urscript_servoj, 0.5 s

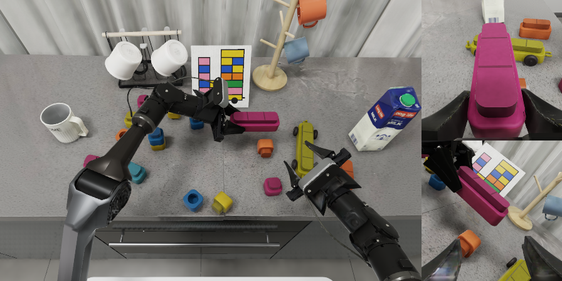R joints -3 58 -27 -63 -28 23, 311 -211 155, 90 40 -20, 44 -73 53, 63. L joints -25 132 -124 -65 66 84, 441 -79 112, 4 -89 -45, -100 -4 0, 42. Camera -3 5 697, 55 -1 -84, 0 -100 1
servoj([-0.0590, 1.0036, -0.4696, -1.0938, -0.4935, 0.4059]) # right
rq_move(92) # right
servoj([-0.4352, 2.3087, -2.1647, -1.1423, 1.1517, 1.4583]) # left
rq_move(147) # left

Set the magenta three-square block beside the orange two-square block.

servoj([-0.0316, 0.9812, -0.4445, -1.2002, -0.5808, 0.4819]) # right
rq_move(89) # right
servoj([-0.4734, 2.0509, -1.8924, -1.0368, 1.1217, 1.4648]) # left
rq_move(255) # left
